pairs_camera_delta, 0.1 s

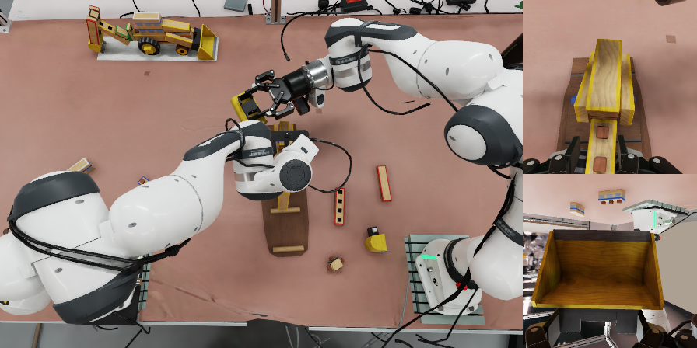R -26 -200 898, -90 43 -11, 44 86 -25, 77. L 70 -49 1013, 0 -16 99, 100 -5 0, 44. Camera 1057, -3 -31 -95

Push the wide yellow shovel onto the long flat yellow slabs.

R: position x=-4 y=-4 z=+19 rotation rx=-1.2 ry=-0.7 rz=+0.9 grip=-41 | L: position x=+0 y=-2 z=-8 grip=+1
